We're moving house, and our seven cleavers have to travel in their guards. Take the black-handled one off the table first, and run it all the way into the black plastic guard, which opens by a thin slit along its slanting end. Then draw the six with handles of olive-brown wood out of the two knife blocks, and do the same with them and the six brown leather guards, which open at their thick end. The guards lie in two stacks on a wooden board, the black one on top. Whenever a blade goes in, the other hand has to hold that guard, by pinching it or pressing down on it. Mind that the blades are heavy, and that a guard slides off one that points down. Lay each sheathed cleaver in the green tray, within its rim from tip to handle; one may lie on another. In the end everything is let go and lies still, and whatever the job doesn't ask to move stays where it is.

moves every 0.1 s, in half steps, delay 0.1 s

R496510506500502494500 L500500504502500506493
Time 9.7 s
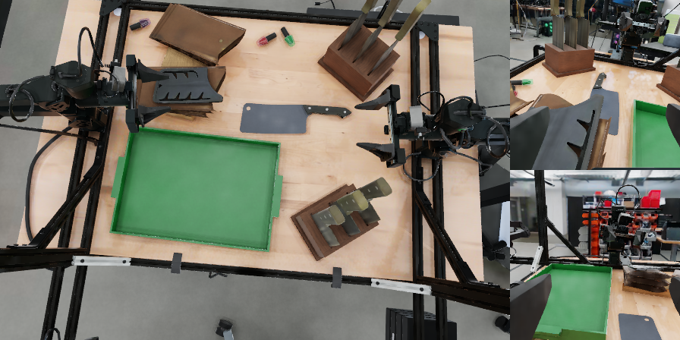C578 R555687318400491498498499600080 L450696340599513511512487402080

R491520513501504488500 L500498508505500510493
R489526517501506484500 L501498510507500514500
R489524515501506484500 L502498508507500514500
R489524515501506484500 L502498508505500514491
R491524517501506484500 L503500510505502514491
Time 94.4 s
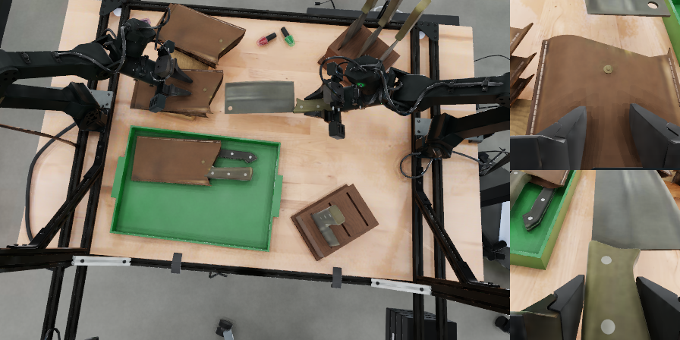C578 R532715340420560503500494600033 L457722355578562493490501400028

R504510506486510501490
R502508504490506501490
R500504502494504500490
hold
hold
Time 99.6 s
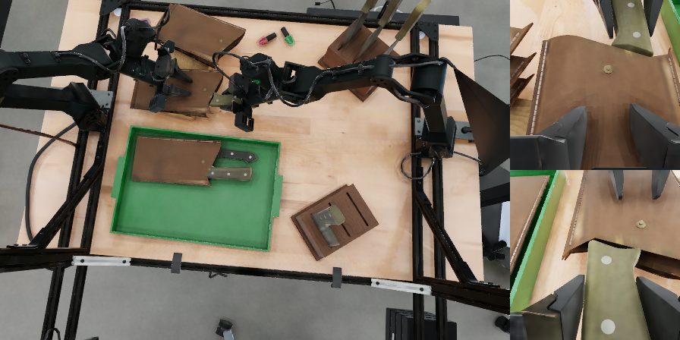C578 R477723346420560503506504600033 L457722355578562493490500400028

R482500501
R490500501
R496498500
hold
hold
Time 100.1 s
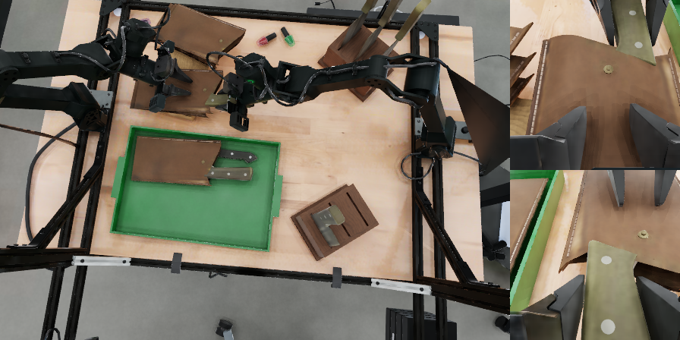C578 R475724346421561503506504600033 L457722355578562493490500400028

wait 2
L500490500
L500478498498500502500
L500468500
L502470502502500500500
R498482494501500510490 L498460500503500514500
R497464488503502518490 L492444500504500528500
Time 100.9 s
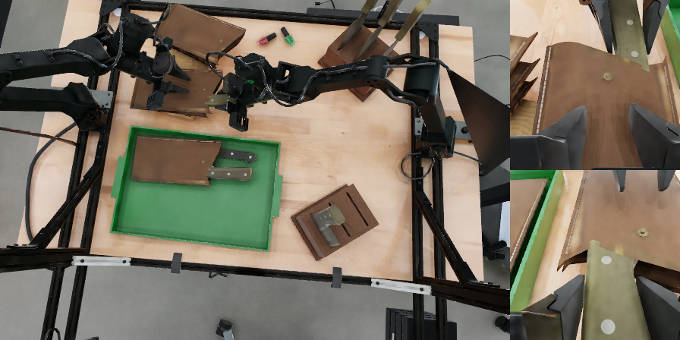C578 R474724346420560503506504600033 L457717355576564493491499400028

R499440480503502518490 L488434501504500538500
R501422480501500512490 L488434503506502538500
R501448490 L492456500503502524500
R502480498 L496476500503500512500
L500488500
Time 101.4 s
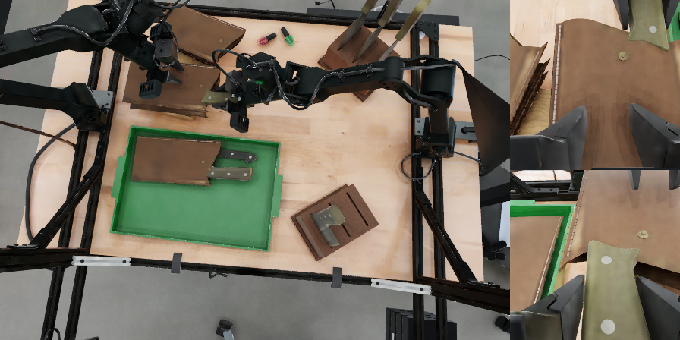C578 R474711342414551504507503600033 L454705355556583494490500401028

L502486502502500504500
L500486502500500504500
L500488500500500506500
L500488500500500504500
L500486500502500504500
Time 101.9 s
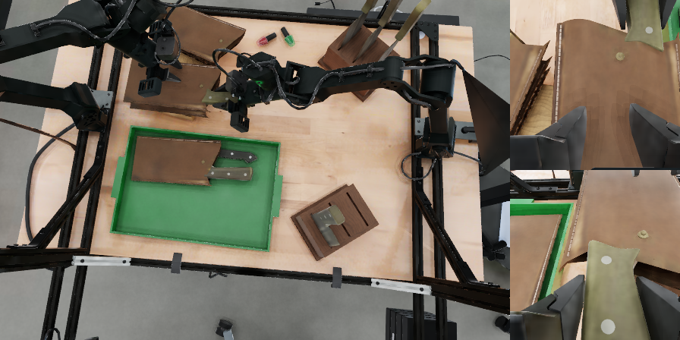C578 R474712343415552504507503600033 L454703355552586495490500401028

L500486502502500504500
L500488500502500504500
L502494500
L502496500
L502496500
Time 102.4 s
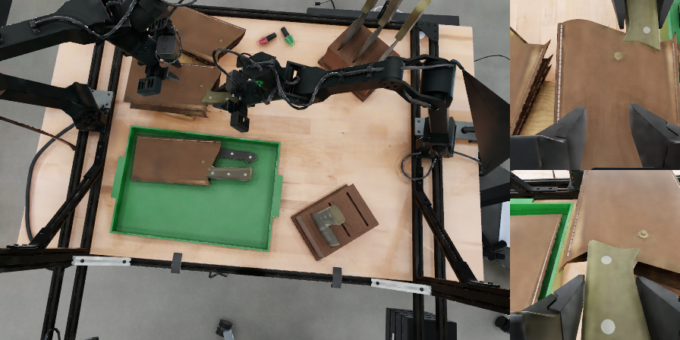C578 R474712343415552504507503600033 L453701355548587496490501401028

L502496500
L502496500
L504496500
L502496502
L502496502
hold
L502496500
L502496500
L502496500
L502496500
L502496500
L502496502
L502496502
L502496500
L502496500
L502496500
L502496500
L502496500
L504496502
L502496500
L502496500
L502496500
R496508472 L502496502
R490528408500498494490 L502496502
R492548334499496490490 L502496500
R506558299499496488490 L504496500
R520554314501496490490 L502496500
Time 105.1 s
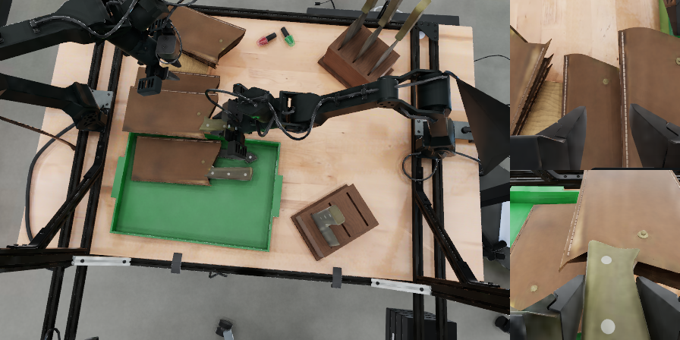C578 R473717320417555502505503600033 L453701355548587496490501400028

R522536374502498494490 L502496500
R511516451 L502496502
R504506494 L502496500
R498500506
L502496500
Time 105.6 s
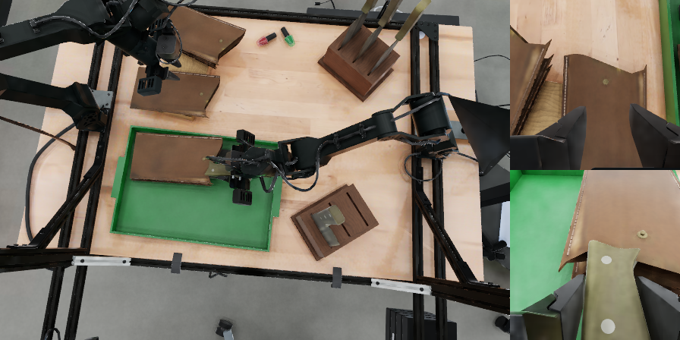C578 R477723299419558501503502600033 L453701355548587496490501400028

L502496500
hold
L502496500
L502496500
L502496502
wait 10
R500512500502498496490
R500526500501498492490
R502528500500500492490
R502518500
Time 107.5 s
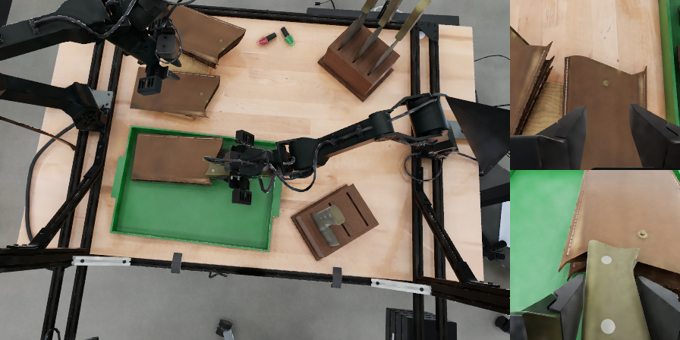C578 R477726299421561502503501600033 L453700355549587496490501400028

R500508500
R500504498
R502502500500500498514
R500500500500500498511
R500502498500500500510
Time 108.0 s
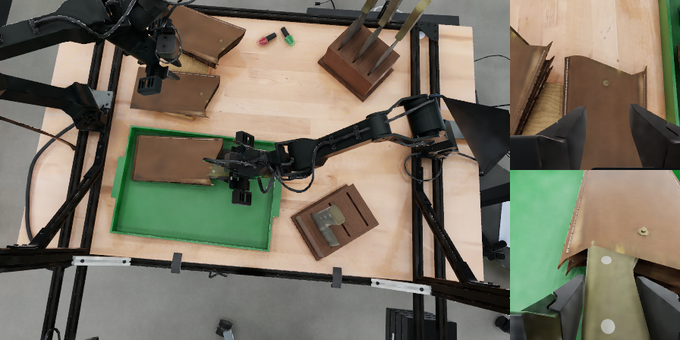C578 R476727299421561502503502600038 L453700355549587496490501400028

R502506500
R504510502
R504510502
R506488500
R508466500500500496500
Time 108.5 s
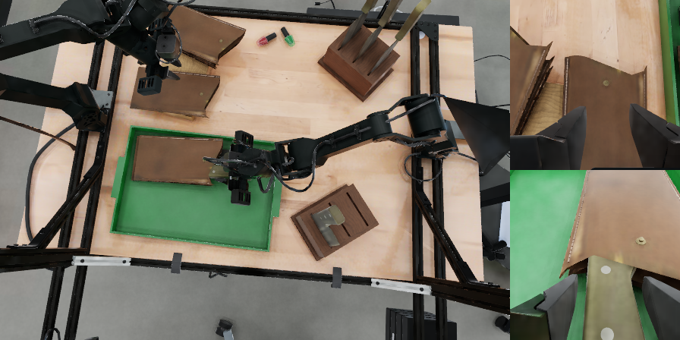C578 R476726299420560502503502600043 L454700355549587496490501400028

R516448497502498494500
R524440497504496496500
R526454494514486493500
R525472486522476493500
R525482486528470492500
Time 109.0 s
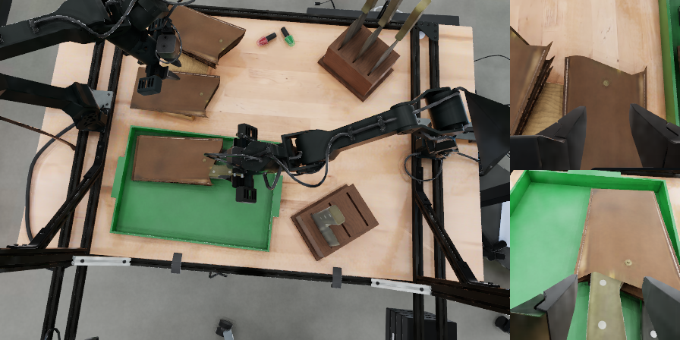C578 R480712299422562501498496600043 L454700355549587496490501400028

R527484488528468492500
R527484490530470492500
R528484494530470492500
R528484496530470492500
R530486496530470492500
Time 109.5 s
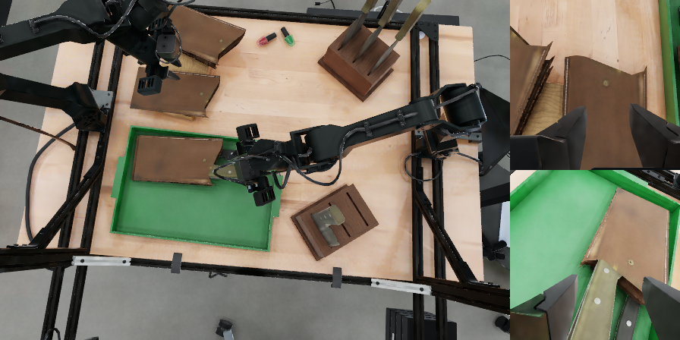C578 R486706296425567496471473592043 L454700355549587496490501400028

R530486498528470492500
R530484500528470492500
R530486502530468494500
R532486504530468494500
R532488504528468494500
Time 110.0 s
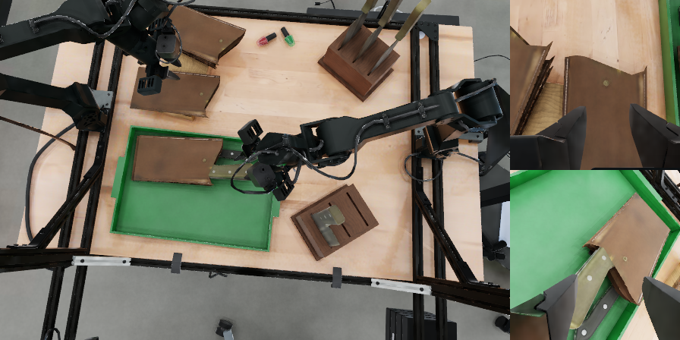C578 R492700296430571493447454572043 L454700355549587496490501400028

R534488502528468492500
R532488504528468492500
R534488504528468494500
R534488504526468494500
R534490504526468494500
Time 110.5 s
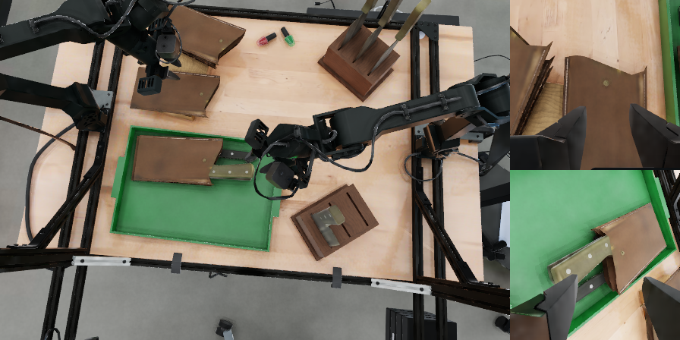C578 R500695298435575492429443542043 L454700355549587496490501400028

R534488506526466494500
R536488506526466494500
R536488506526466496500
R536490502526466496500
R536490502526466494500
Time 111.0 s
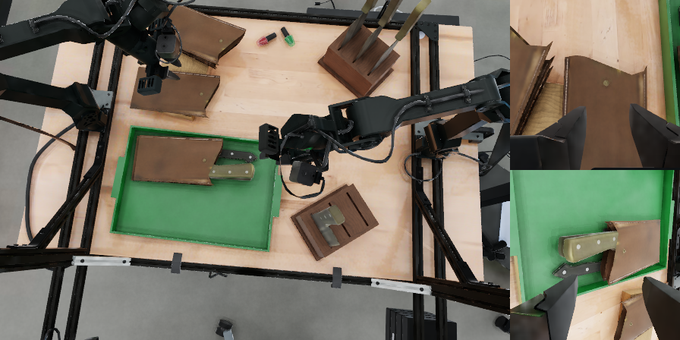C578 R508690299439579491421440507043 L454700355549587496490501400028

R536488502526466494500
R536488502524466497500
R534490502524464497500
R536490500524464497500
R536490500522464497500
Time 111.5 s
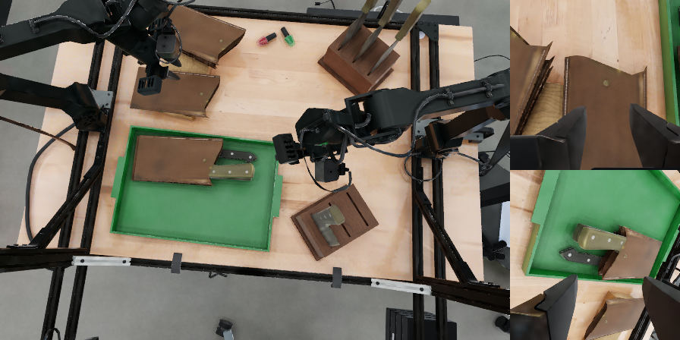C578 R516686300444582490423444471043 L454700355549587496490501400028

R534488498522464497500
R534490496522464497500
R534490496522464499500
R534490496522464499500
R534490492522464499500
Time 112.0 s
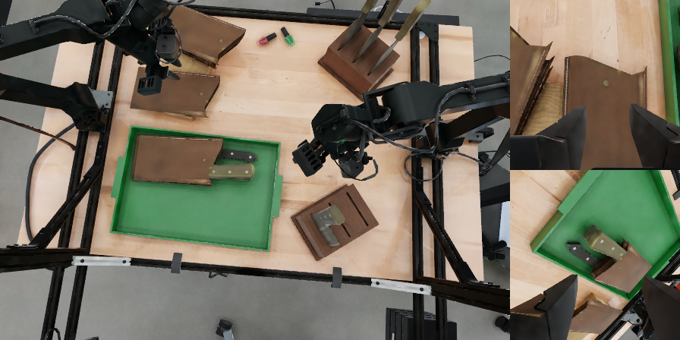C578 R524681299447584489437453439043 L454700355549587496490501400028

R531488490520462499500
R529488490520462499500
R529488488520462499500
R529490484520464499500
R529488484520462501500
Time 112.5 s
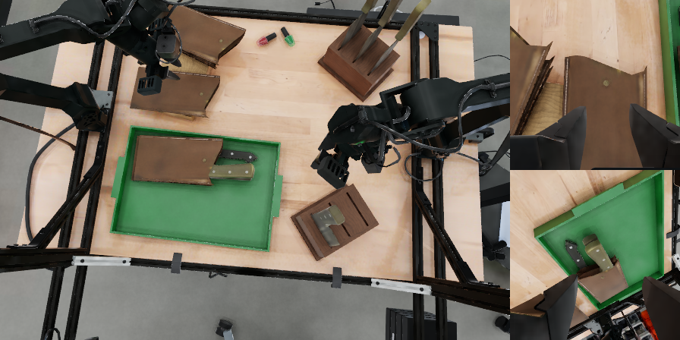C578 R532677296451586487461465415043 L454700355549587496490501400028

R527488482518462501500
R525488480518462501500
R525488476518462503500
R524486472518462503500
R522488469516462503505
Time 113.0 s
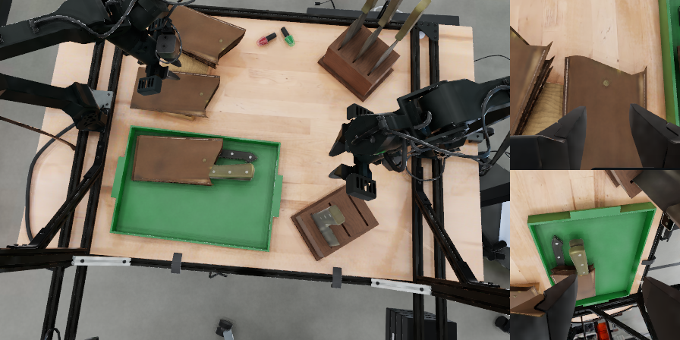C578 R538673291453587484493479403043 L454700355549587496490501400028

R522486467516462505505
R519486459514462505500
R519484457514462505500
R512492471508476503500
R508496475506482504500
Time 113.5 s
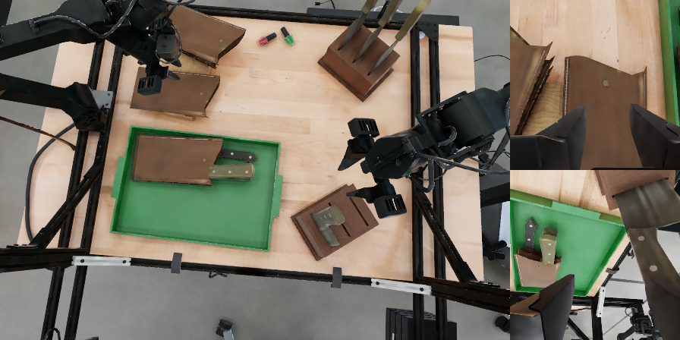C578 R543668282453586480525491404047 L454700355549587496490501400028

R508498475506484502500
R508494473506482502500
R505500484506488500500
R505500486504492500500
R505502486502492502500
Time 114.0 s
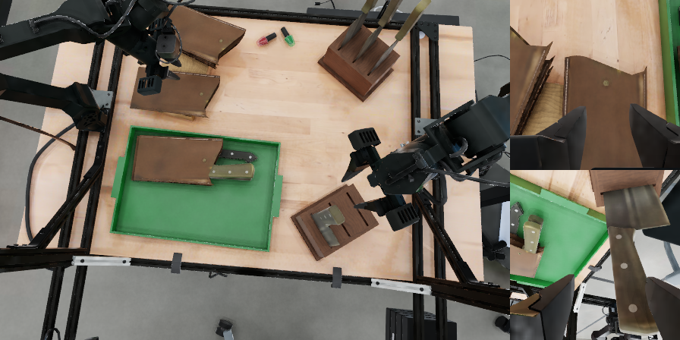C578 R544666276453585477537496407047 L454700355549587496490501400028

R505502488502492502500
R503504488504494500500
R503502490504494500500
R503502492502494500500
R503504492502494498500
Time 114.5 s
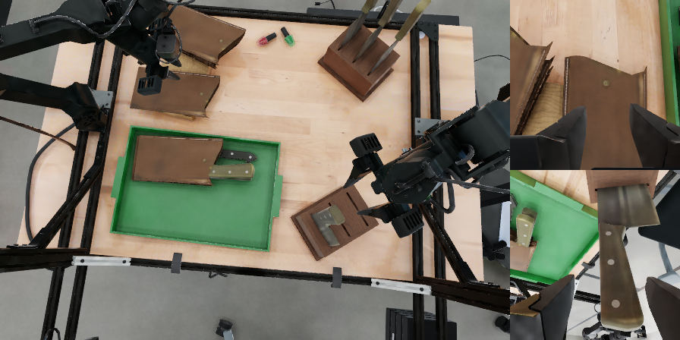C578 R545665273453585476542498409047 L454700355549587496490501400028

R503504492
R502504494
R502504496
R502506500
R502506500
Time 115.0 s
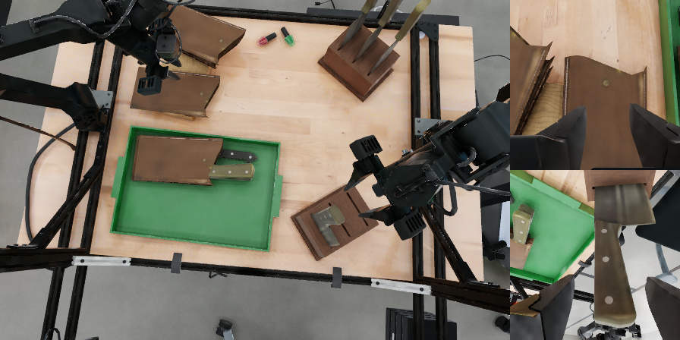C578 R545664272453585475544498410047 L454700355549587496490501400028

R500506500
R500504500
R502506500
R500506500
R500506500
R500508498
R500506500
R502508500
R502506498
R502508500
hold
R500506500
R500504500
R502506500
R502506500
R502506500
R500504500
R500506500
R502506498
R502506500
R500506500
R500508500
R500506500
R502506500
R498516498502498500500 L502512500500502496500
R494526494 L502524500498502492500
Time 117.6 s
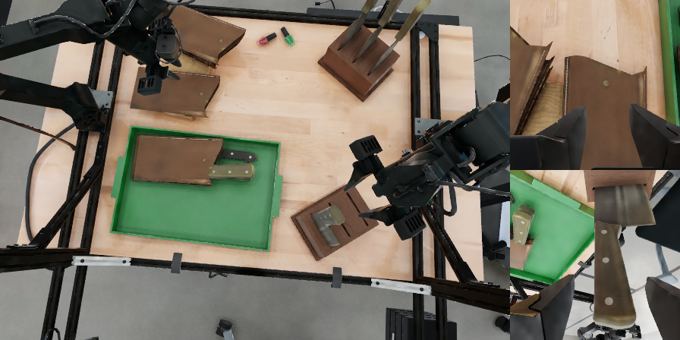C578 R545665272453585475544498410047 L454701355549587496490501400028

R492530495502498500500 L502532500497500490500
R492528495502496498500 L500530498499500488500
R492528495 L500528500499500488500
R492528495502496500500 L502528498499502488500
R492526497 L502524500499502490500
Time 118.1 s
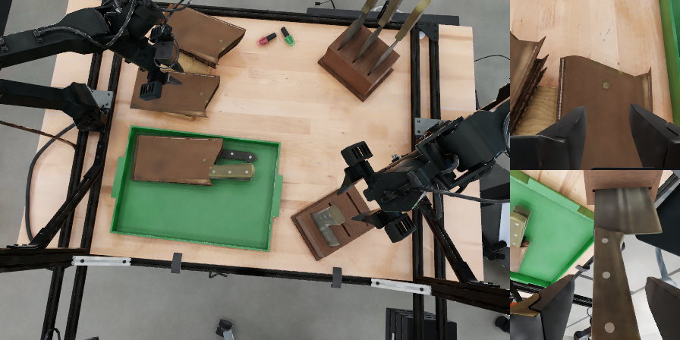C578 R543671271454585475546499411047 L454708355557582494490500401028

R494524494 L500526500499502490500
R492522495502498500500 L500528500499500490500
R492526495 L500532498497500490500
R492526497 L502528500497500490500
R492526495502498498500 L502530500499502490500
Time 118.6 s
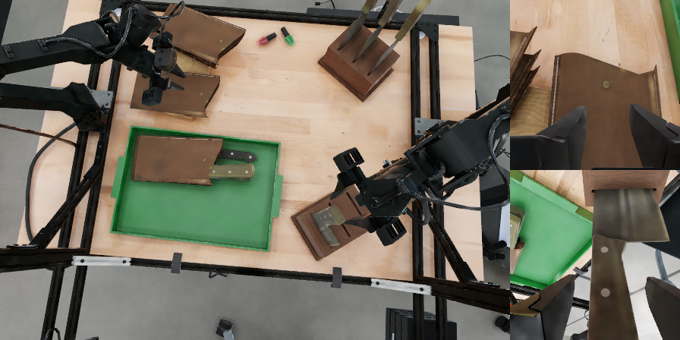C578 R541676270453585475548500412047 L454715354564577493489500401028

R492526495 L502530500499502490500
R494518496 L500520500500500494500
R494518496502498498500 L500520498500500494500
R492520495 L500526498498502494500
R490522493502498500500 L500530500498502492500
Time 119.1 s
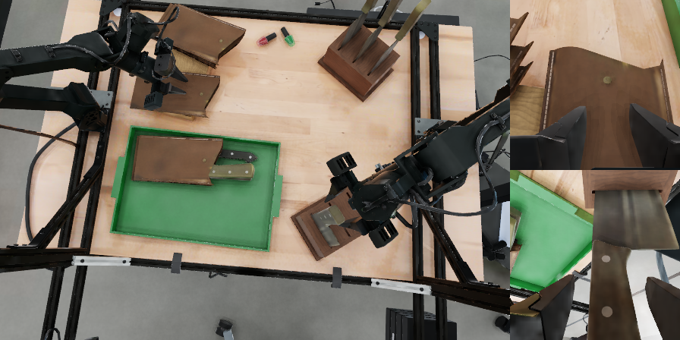C578 R539680269454585475549501413047 L454721354569572492488500401028

R492520493 L500524500500500494500
R488516493 L500522498
R486518493 L500524498
R490512495 L500518500
R496506498 L500508500
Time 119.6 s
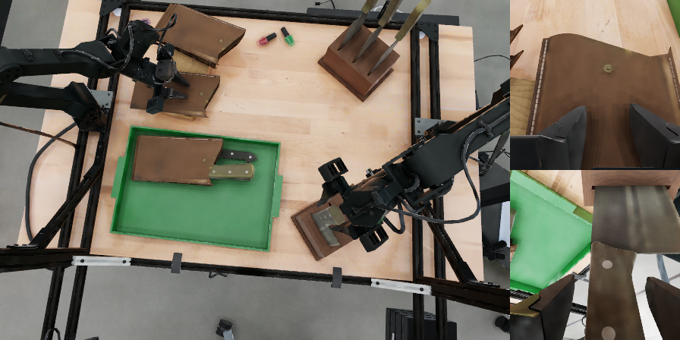C578 R536684267454585476549502413047 L455726354572569492488501401028

R500504498502498500460 L498504498
R502502500502498500460 L498504500
R502504500502500498465 L498504500
R500504500500500498471 L498504498
R502502500500500498471 L498504498
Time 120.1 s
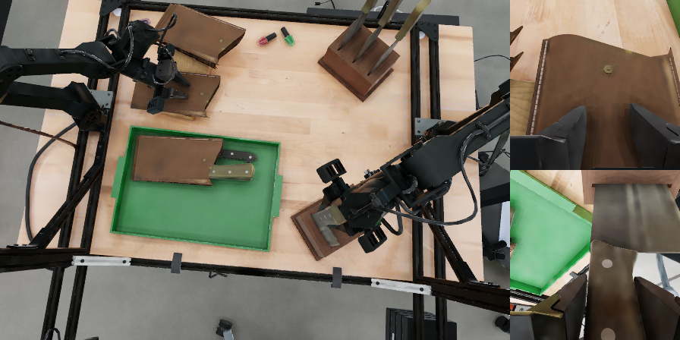C578 R536684266454585476550502413030 L455727354572569491487501401028

R502504500500500498471 L498504498
R502492500 L498504498
R502480500 L498504500
R500470500 L496504500
R500472500 L498504500
R500474500 L498504498
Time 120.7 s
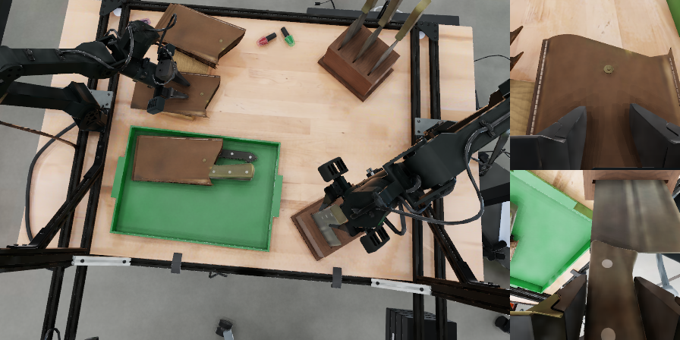C578 R536680267454586476550502413030 L455727354572568491488501401028

R502472500
R502470500 L496504500
R500470500 L498504498
R500472498 L498504498
R500472498 L496504500
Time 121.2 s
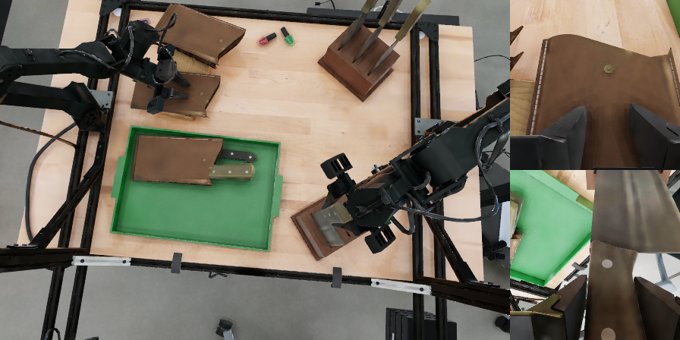C578 R536673267454586476549502413030 L455727354572568491488501401028

R500478500 L498504500
R500476500 L498504498
R500476500 L498504498
R500472502500500500490 L498504498
R500470500498500502490 L498504498
